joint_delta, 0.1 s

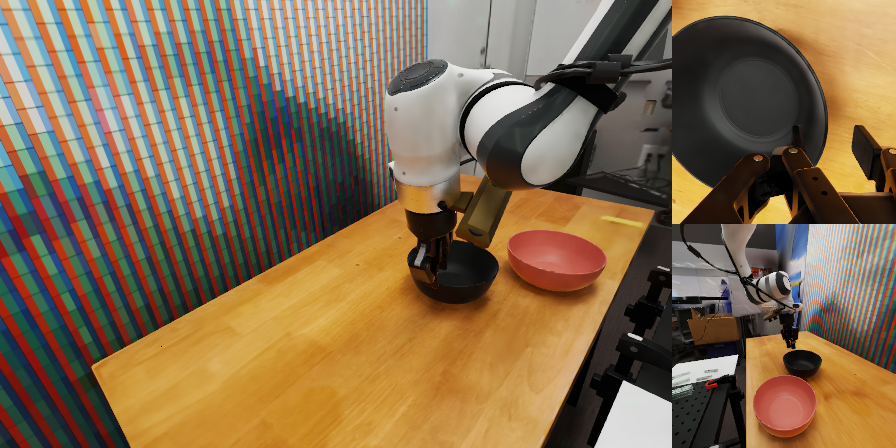R joints 17 24 14 -124 -32 138 40, 482 236 87, 6 -26 -96, -27 93 -27, 42. Camera 177 685 454, 71 -55 -44, -64 -76 -8

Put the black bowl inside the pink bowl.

R500534485500474546518460
